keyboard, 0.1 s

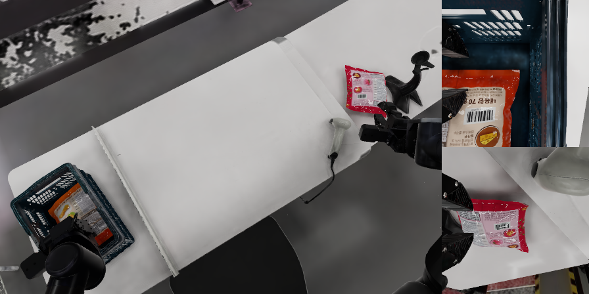R 572 991 471, 7 64 76, 4 -77 64, 30. L -391 1004 21, -3 100 -4, -63 1 78, 43. Camera 1068, 0 95 32, 100 0 0

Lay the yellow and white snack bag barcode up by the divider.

L> a2 f1 w2 z19
